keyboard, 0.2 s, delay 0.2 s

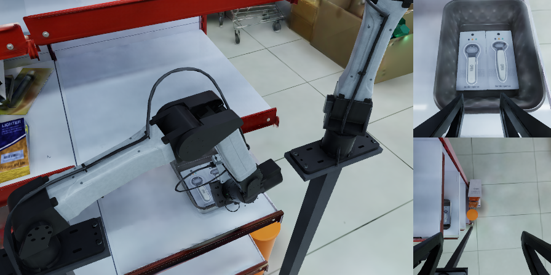R 332 267 860, -18 89 42, 92 0 40, 98. L 41 809 618, -29 74 61, 91 2 41, 46. Camera 915, 0 70 72, 100 0 0

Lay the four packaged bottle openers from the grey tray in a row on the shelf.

L> d6 f12 w25 i2 e1 l1 x1
